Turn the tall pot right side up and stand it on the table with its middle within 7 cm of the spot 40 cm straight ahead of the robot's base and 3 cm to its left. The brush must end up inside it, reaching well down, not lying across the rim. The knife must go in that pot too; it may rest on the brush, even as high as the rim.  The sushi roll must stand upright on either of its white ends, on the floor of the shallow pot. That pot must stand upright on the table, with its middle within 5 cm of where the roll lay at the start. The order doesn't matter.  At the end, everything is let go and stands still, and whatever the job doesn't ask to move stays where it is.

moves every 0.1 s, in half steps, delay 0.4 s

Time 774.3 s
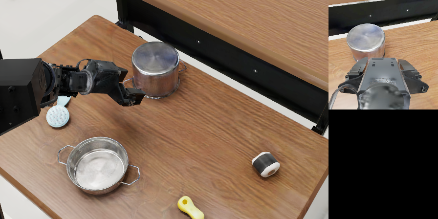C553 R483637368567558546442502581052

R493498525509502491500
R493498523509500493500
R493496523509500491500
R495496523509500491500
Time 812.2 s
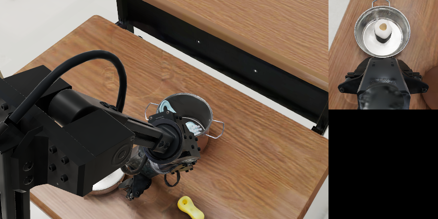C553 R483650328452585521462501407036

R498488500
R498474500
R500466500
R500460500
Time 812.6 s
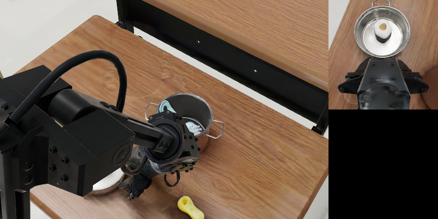C553 R483650328452585521462501407036

R502472502
R504486503
R502494500
R502494500
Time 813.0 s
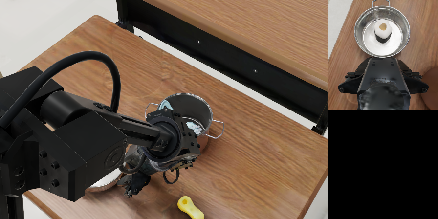C553 R482646328451585521462501407036

R502494500
R502494500
R502494500
R500496500
hold
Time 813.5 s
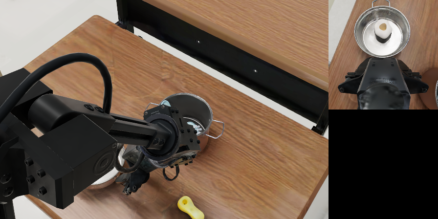C553 R482645328451585521462501407036

hold
hold
R518496485500508498490
R537492471500514500490
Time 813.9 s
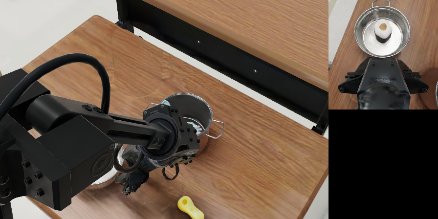C553 R482645327451585520462500407036

R551486461500518500490
R560484454500522500490
R557486456500520500490
R559486458502520498490
R563488457502520498490
R567486457502522498490
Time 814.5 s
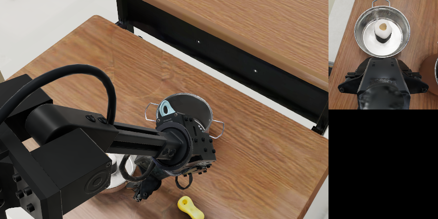C553 R489642322453585525453500412036

R545490474502514498490
R548496480502514500490
R562496480500516500490
R577496476500520498490
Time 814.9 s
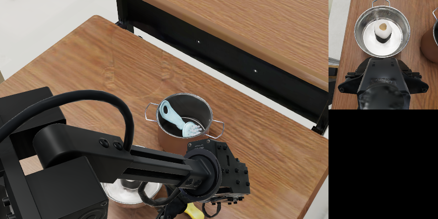C553 R500640313456585530442499419036

R550500481500514500490
R551502487500516500490
R563502492500518502490
R581502489500522500490
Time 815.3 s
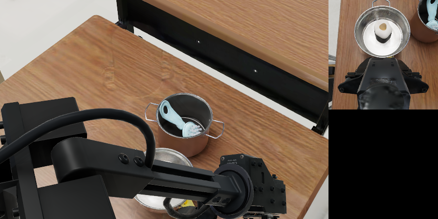C553 R511638310461585535434501425036

R551504491500514500490
R550508497500514500490
R563508504500520502490
R563508504502518500490
